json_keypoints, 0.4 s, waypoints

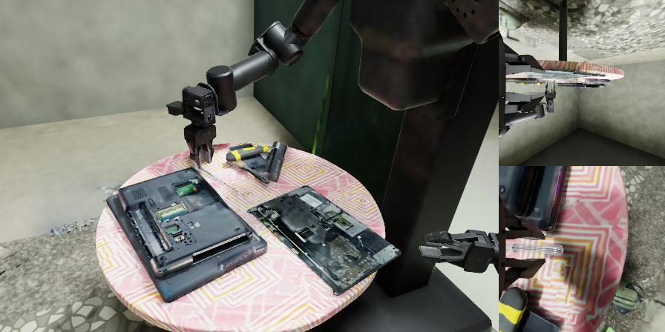R 417 -255 42, 0 1 -100, -89 -45 0, 32. L 22 273 35, 86 -52 0, 1 0 100, 31. Camera 618 703 636, -29 -79 -54, -94 35 0
{"right": {"points": [416.6, -255.8, 161.5, 439.7, -243.4, 41.6, 393.4, -266.7, 41.5]}, "left": {"points": [-80.9, 335.0, 35.6, 22.0, 273.1, 60.5, 21.7, 273.1, 9.5]}}

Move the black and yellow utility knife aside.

{"right": {"points": [368.6, -267.6, 191.1, 385.9, -241.2, 72.4, 355.2, -284.2, 70.1]}, "left": {"points": [-80.9, 334.6, 35.9, 22.1, 272.9, 60.1, 21.8, 272.9, 10.0]}}
